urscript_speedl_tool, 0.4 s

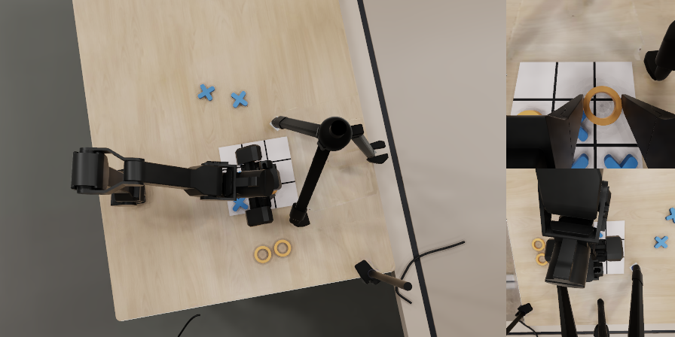R 39 1335 158, 55 83 10, 17 0 -99, 37. Camera 1382, 0 99 15, 100 0 0

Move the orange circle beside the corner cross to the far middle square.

speedl(in_tool([0.038, -0.073, 0.079, 0.00, 0.00, 0.00]), a=5)
rq_move(183)
